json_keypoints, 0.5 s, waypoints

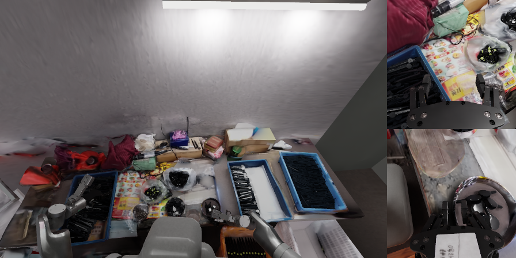R 336 -154 30, 30 73 -62, 95 -17 26, 20. L 360 436 258, 78 -30 -56, -35 -93 0, 70. Camera -89 -31 1218, 70 1 -71, 5 -100 4
{"right": {"points": [300.5, -240.7, 104.7, 317.1, -150.3, 24.9, 355.6, -157.0, 35.5]}, "left": {"points": [266.8, 471.5, 325.5, 343.9, 394.1, 258.6, 375.8, 478.0, 258.3]}}

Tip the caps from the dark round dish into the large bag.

{"right": {"points": [302.3, -238.7, 96.3, 327.8, -149.9, 19.0, 346.9, -153.1, 24.3]}}
